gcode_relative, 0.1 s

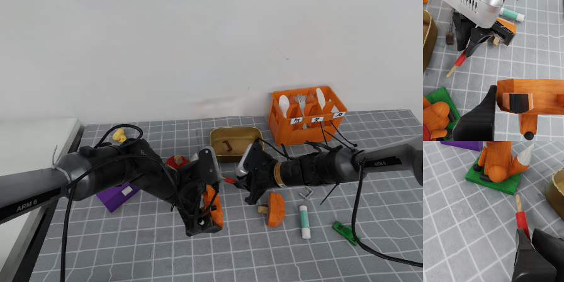R 347 -16 62, 30 64 -71, 90 -44 -2, 12. L 235 57 142, 2 -54 -84, -98 -15 8, 82. Camera 11 42 616, 66 2 -75, -1 -100 -3

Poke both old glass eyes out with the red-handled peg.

T1 G91 G1 X5.8 Y-9.7 Z2.1 A0.0 B0.5 C-2.8 S0.0
T2 G91 G1 X4.9 Y-1.3 Z-0.9 A0.0 B1.2 C1.8 S41.2
